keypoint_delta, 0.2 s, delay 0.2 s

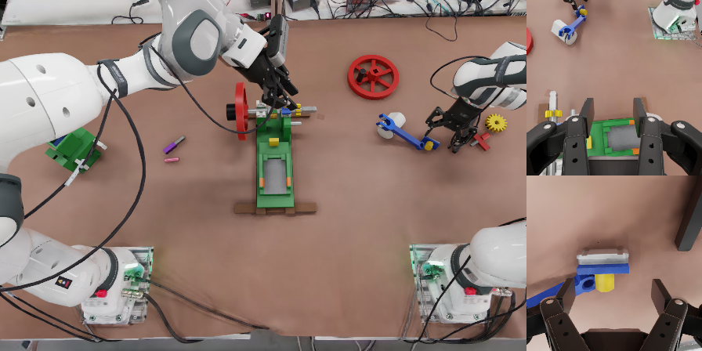R 567 994 465, -22 92 -33, 82 -1 -57, 78. L 52 671 430, 63 75 -20, -9 -18 -98, 43. Camera 1042, -3 94 33, 100 3 0

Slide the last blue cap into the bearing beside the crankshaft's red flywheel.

R494501518505499498501502508 L524512504501495491504497499
